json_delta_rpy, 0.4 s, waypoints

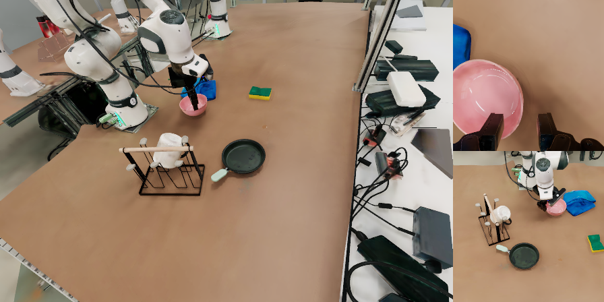R 332 82 103, -15 13 -98, 68 -70 -20, 36. Camera 838 -531 641, -35 56 -75, 91 41 -12

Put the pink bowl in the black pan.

{"arm": {"position": {"x": -4.5, "y": 10.6, "z": -44.9}, "rotation": {"roll": 0.9, "pitch": -0.4, "yaw": 0.2}}}
